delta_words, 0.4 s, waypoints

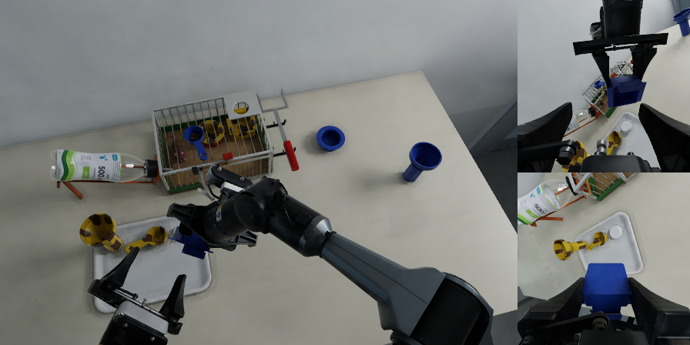R -113 663 225, -53 84 9, 83 54 -16, 60. L -176 640 154, 29 16 94, 71 62 -32, 95. Camera 864, 0 88 47, 100 0 0

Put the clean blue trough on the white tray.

R left 18 up 35 near 18 tipnear 4 cw 4 tipleft 6 close 15 L right 0 open 1
